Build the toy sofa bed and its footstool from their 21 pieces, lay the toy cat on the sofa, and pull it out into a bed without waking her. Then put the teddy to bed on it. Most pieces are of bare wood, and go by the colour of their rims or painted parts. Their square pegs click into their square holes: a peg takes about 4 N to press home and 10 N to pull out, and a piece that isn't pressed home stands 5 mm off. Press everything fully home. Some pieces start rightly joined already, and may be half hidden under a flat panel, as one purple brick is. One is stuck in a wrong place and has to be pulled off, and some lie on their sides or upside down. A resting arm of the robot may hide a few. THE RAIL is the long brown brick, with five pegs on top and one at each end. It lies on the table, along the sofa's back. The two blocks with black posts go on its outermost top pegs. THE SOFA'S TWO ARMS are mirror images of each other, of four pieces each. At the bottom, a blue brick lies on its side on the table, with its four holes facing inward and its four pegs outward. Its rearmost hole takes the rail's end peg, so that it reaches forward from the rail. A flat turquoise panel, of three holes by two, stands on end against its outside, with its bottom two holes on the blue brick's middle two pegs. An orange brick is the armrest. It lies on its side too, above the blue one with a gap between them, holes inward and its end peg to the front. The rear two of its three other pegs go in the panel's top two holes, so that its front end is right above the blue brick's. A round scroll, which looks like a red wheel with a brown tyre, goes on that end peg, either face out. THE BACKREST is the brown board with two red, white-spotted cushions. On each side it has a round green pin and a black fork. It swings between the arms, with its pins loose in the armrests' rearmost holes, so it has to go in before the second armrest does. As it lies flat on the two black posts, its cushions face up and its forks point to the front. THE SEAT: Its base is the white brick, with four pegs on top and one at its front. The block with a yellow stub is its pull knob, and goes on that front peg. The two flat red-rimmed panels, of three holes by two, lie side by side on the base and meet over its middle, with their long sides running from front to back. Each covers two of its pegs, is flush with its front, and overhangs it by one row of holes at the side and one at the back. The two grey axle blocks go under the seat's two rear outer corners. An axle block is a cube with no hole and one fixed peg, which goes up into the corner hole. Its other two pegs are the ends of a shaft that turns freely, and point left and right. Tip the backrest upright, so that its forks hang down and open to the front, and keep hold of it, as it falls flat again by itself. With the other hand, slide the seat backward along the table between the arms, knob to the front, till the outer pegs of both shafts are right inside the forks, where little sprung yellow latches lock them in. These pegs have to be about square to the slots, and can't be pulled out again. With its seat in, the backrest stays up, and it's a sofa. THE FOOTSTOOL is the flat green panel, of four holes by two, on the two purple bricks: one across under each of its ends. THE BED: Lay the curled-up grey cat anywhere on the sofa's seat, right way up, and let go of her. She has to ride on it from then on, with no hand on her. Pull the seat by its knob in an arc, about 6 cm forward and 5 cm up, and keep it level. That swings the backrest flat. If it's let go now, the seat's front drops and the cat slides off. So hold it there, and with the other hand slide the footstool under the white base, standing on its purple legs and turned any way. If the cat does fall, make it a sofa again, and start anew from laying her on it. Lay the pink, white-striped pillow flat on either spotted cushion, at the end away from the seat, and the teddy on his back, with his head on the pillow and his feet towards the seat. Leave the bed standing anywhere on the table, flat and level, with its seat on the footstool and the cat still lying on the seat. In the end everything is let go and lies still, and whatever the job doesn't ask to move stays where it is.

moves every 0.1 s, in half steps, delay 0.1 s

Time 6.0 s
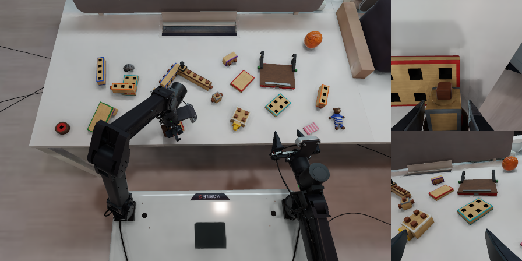C569 R583696325484516598598512514088 L479724337500600501533501406049

L498510501
L498506501
L498504501
L499504498
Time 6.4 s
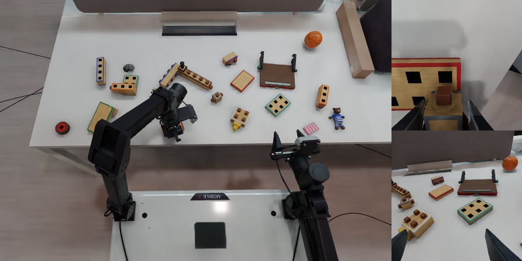C569 R583696325484516598598512514088 L479726337500600501533501406049

L499504498
hold
L501500502500500500460
L500500500500500500460
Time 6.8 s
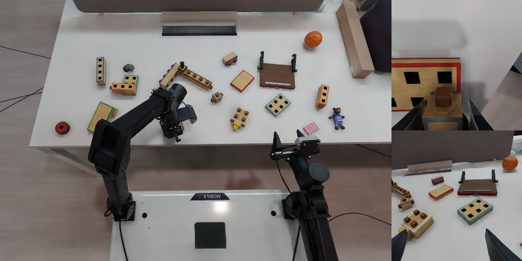C569 R583696325484516598598512514088 L479726337500600501533501406042

L500500500500500500465
L500500500500500500470
L500500500500500500470
L500500500500500500470
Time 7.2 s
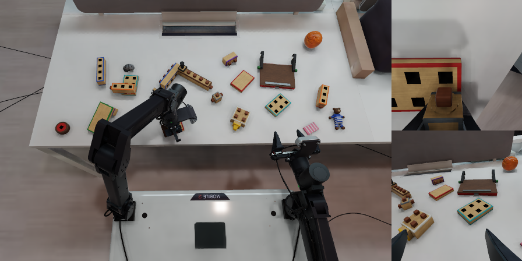C569 R583696325484516598598512514088 L479726337500600501533501406031

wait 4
R500498500493500501482 L503480500
R499498498486502501482 L506458501502498499490
R499492496478502502490 L518450503499484496490
R502492496473504501500 L528452506498472494490
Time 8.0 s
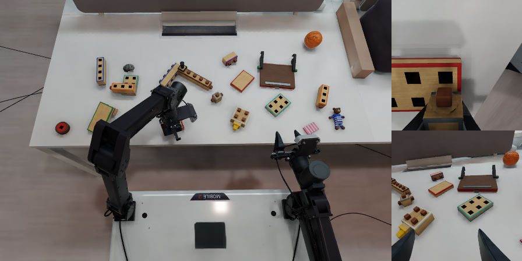C569 R583696324484522596598513513071 L480722338500600501534501406031

R502492496467506501500 L539462507495464491490
R502492496463506499500 L542472505492460491490
R503494495460508499500 L543472506492458491490
R503496495461508496500 L543470506492456491490
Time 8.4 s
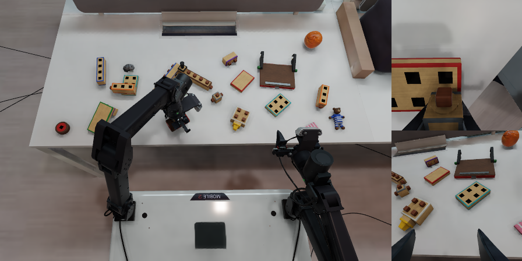C569 R583694324487543590599514507071 L486715341504600500554497416031

R503494495461508493500 L543470506492456491490
R502494496461508493500 L543472506492456491490
R499492498461508490500 L545472508492456491490
R494492499462508487500 L545470508492456491490
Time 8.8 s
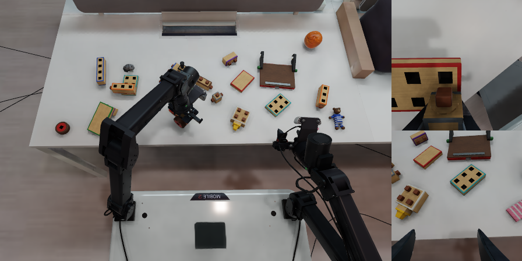C569 R583692324493564576599510500071 L494710343510599499574492433031

R471486503472506481500 L545470508492456491490
R449480507482504478500 L543470506492456491490
R468484505493506485500 L527482501495472494490
R468486502508506491500 L521484501495476494490
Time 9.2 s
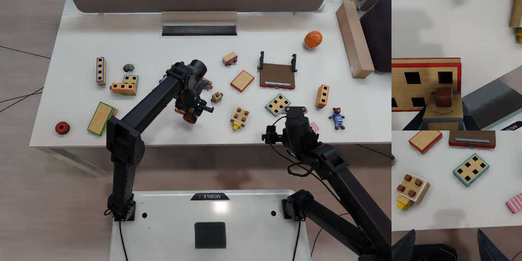C569 R575690325502577564600498499071 L502706346515599499588486455031

R451482503517502492500 L525482506495474494490
R437476507522498492500 L532478505497472493490
R436476510525500493500 L534478504497472493490
R435476511526500494500 L532478505494470492490
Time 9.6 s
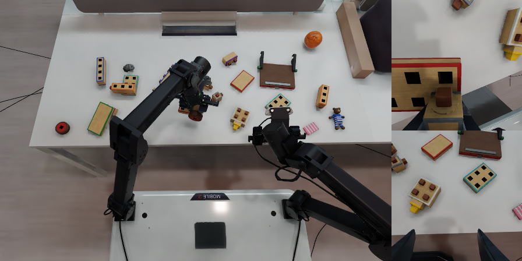C569 R564687326505570571600492501071 L506703347519598500593482469031

R435478511525500496500 L531478506494470492490
R433480513526500494500 L527480504495474494490
R432484511526500494500 L527480501495476494490
R431484510526498494500 L524482501497476493490
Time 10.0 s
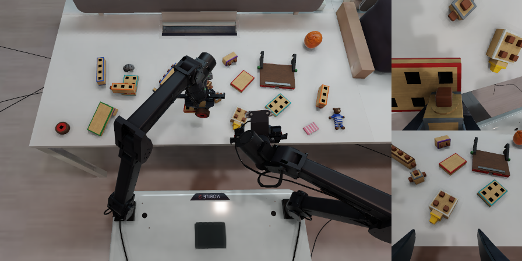C569 R550686327505559580599486504071 L512699349522598501597478486031

R432486511527498496500 L521484501498480494490
R431490510527498496500 L520484502498484494490
R431492510526498494500 L517486502498486494490
R431494510525498493500 L510492497497492497490
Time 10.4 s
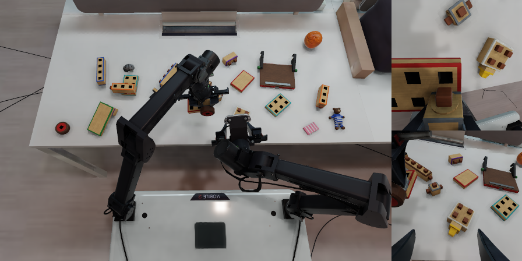C569 R536686329504547588598481505071 L515697350525597502597475498031

R433496510525498493500 L506494498
R438498509523498494500 L506494498
R461492506517498496500 L504494499
R469492507516500497500 L503494497
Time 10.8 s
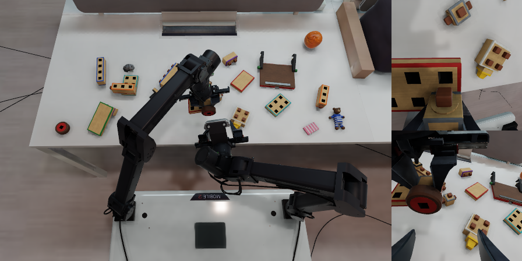C569 R523688330503535594597476506071 L515697350525597502597475501031

R472498507515502496500 L503496497
R471504505512500496500 L503496497
R477498506510500497500 L502496499
R485494504509502498500 L503496500
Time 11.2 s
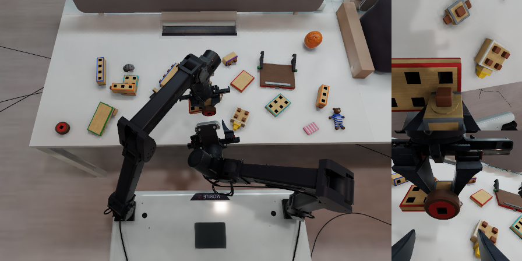C569 R517689331502528596596474506071 L516697349525597502597475501031

R495494507506502498500
R499494511
R503496516
R503500516
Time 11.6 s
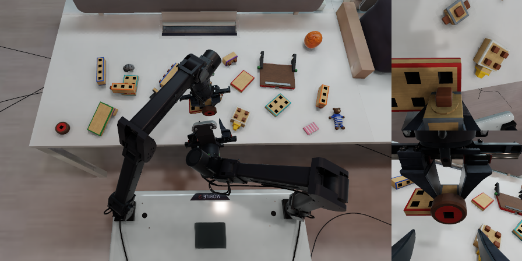C569 R515689333503526597596473505071 L516697349526597502597474501031

R501500514
R499500511
R499500506
hold
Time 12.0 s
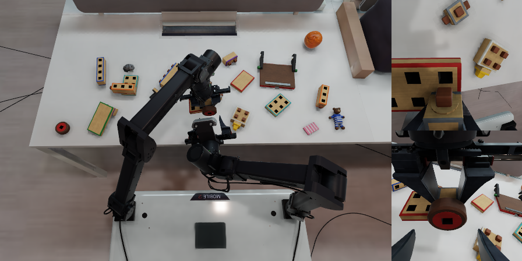C569 R515690335503525597596472504071 L516697349526597502597474501031

hold
hold
R500500513
R500502526503500500500
R498502522
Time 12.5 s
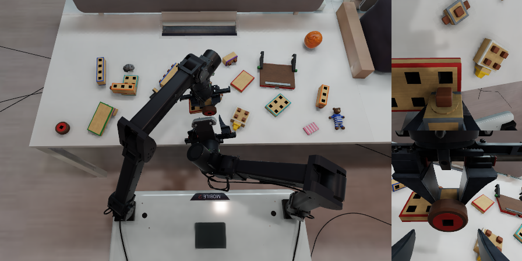C569 R515690337503525597596472504071 L516696349526597502597474501031

R497500518
R498502517
R501502517
R498498510
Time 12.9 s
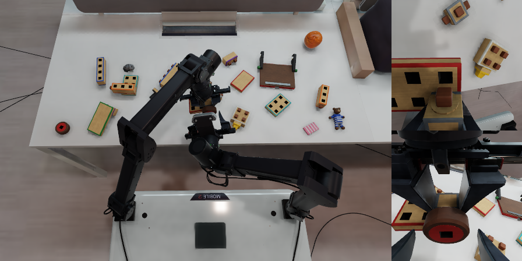C569 R515691341503524597596472504071 L516696349526597502597474501031

R498500510
R499500511
R498500514
R497498513
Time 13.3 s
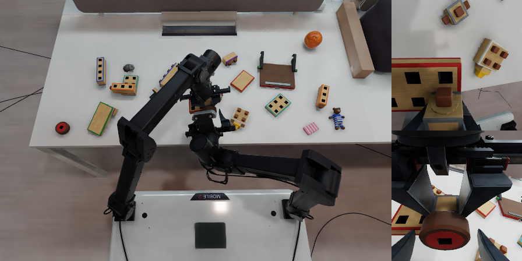C569 R516692343503524597596472504071 L516696349526597502597474501031

R496498508
R498496504
R497496503
R498496501
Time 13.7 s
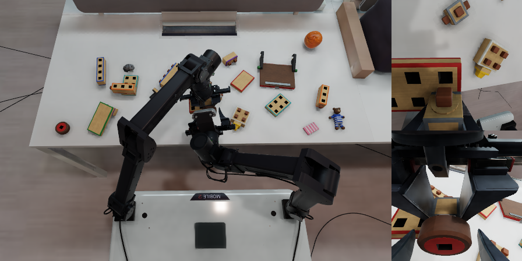C569 R515692344503524597596472504071 L516696349526597502597474501031

R497496500500500500460
R497496500500500500460
R500498500500500500460
R500498500500500500460
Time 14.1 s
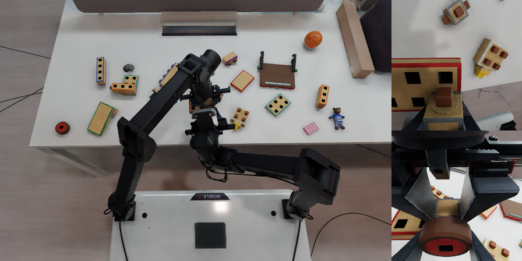C569 R515692344503524597596472504051 L516696349526597502597474501031

R500498500500500500460
R500498500500500500460
hold
hold
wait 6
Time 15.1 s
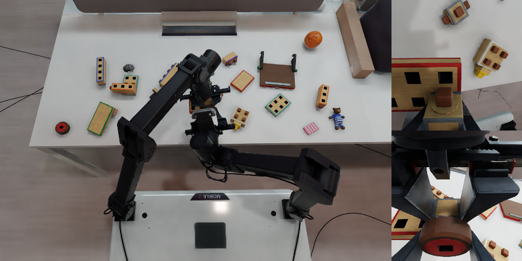C569 R515692344503525597596472504051 L516696349526597502597474501031

hold
R496500495 L496498514504498499490
R492502491500496500490 L493496526508494501490
R493504488499496498490 L493494539514494499490
R492506486 L493492549519494498490
R490508485497494497490 L495494551519492498490
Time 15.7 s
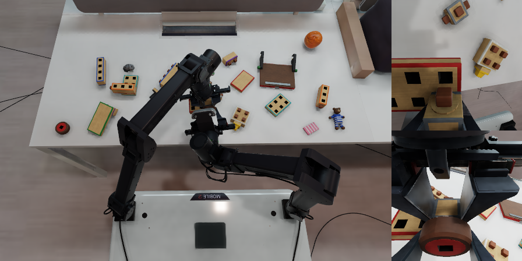C569 R515691344503524597596472504051 L516696349526597502597474501031

R489508483497494497490 L494492559523492500490
R488510482497494497490 L491492566526490500490
R488512482496492495490 L491490572527490499490
R487512480496492495490 L491490574528490500490
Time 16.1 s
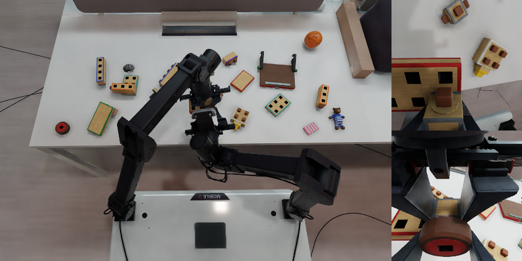C569 R515691344503524597596472504051 L516696349526596502596474501031

R485512478496492495490 L490490577530488499490
R485514478496492495490 L488490584533488499490
R484514477496492495490 L489488588534488498490
R484514477496492495490 L489488591536488500490
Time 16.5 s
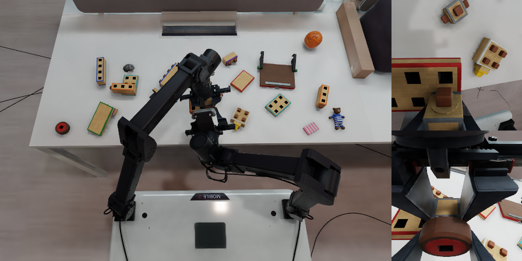C569 R515691344503525597596471504051 L516696351526596503596474501031

R485512481497492497490 L491488572527490499490
R502506499 L498500517506498501490
R504506502 L504504502
R503504500
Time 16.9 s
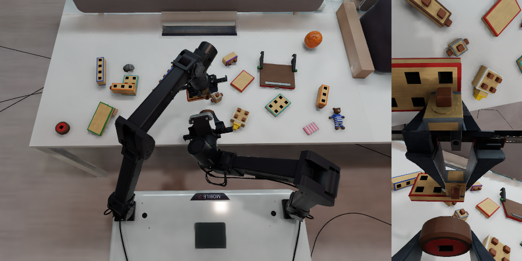C569 R513692341500526597595469508051 L514694362526595518596473503031

R503506500
R503504500
hold
hold
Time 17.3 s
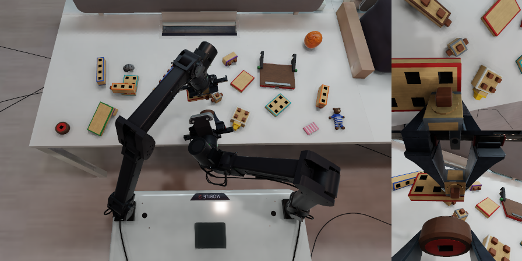C569 R513693341500526597595469508051 L514694362526595518596473503031

hold
hold
hold
R500498487 L502500499
R500494474 L505500496
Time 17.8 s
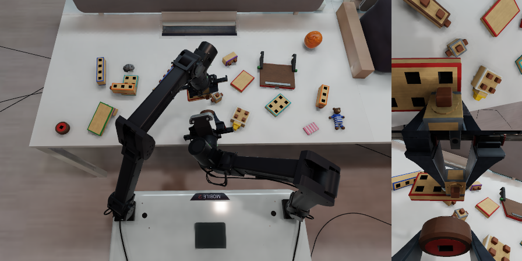C569 R513693341500526597595469508051 L514694362526595518596473503031

R501490466 L503500497
R505488465
R506490467
R506492467
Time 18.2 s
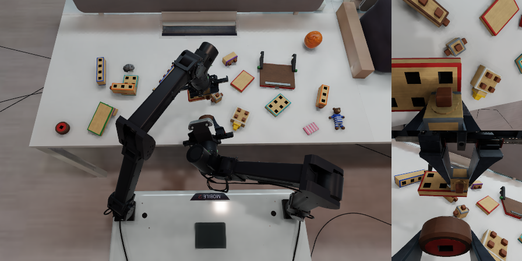C569 R512692335498526597595469510051 L515694361526595518596473503031

R512496486497508505490 L482498507503496500490
R514498504495512509490 L464496513503492500490
R518500516493518516490 L439486520506486501490
R521502519491522520490 L426476523507482499490
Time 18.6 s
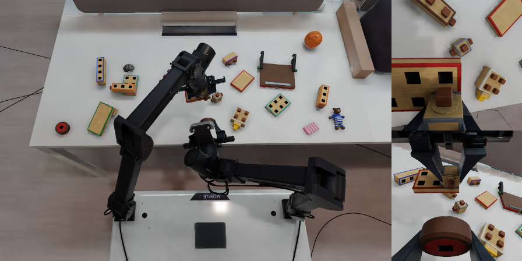C569 R514691333502528596596473506051 L511696362525595518596473506031

R514506512491514515490 L451480516507488499490
R516508510491514515490 L453484515507488499490
R518506513492518519490 L442486514507486499490
R520504515494520518490 L437482515507484499490
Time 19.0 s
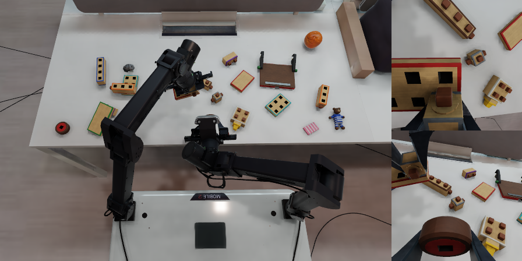C569 R517692336508534594599484497051 L500694365523594523595473514031

R525506516491522520490 L434478520507484499490
R529506517488526523490 L433482518507484499490
R523504512493518516490 L455486511506490501490
R524508511493520516490 L463486509506492501490
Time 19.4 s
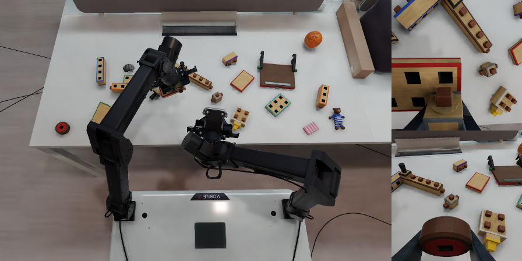C569 R521692339516541590599497484051 L487691368521594528593472523031

R525508516489524522490 L467486506506492501490
R535508521487530526490 L473488504503494500490
R536510520487530526490 L485490504
R532512518487530526490 L497494500
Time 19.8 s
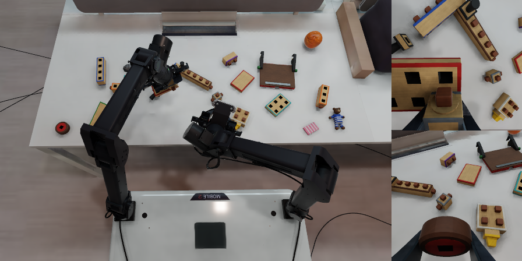C569 R526694343523550584594510468051 L482690370519593530592472527031

R532512518486530527490 L500492500
R532512518486530527490 L500494500
R532512518486530524490 L500494500
R532514518486528524490 L499496498
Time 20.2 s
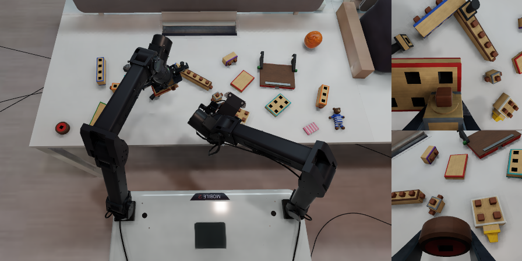C569 R531696347528561574583523449051 L482690370519593530592472527031

R534516516486528524490 L499496498
R531516516487530526490
R529516517486530527490
R529518517486530527490
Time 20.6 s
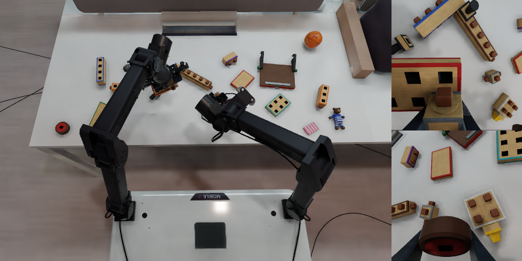C569 R537699351529572563567532433051 L481689370519593531592472527031

R529518517484528525490
R528520516484528525490
R527520514486528524490
R527520514487530526490
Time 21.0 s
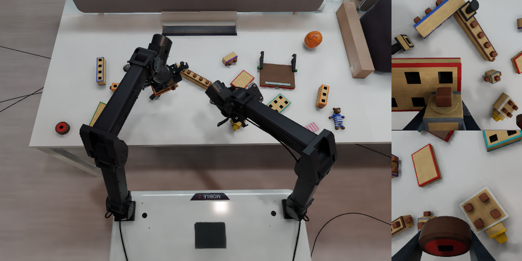C569 R542702355526582551546536419051 L481689370519593531592472527031

R528522516486528527490
R527522517486528527490
R527522517484528525490
R525524516484528525490
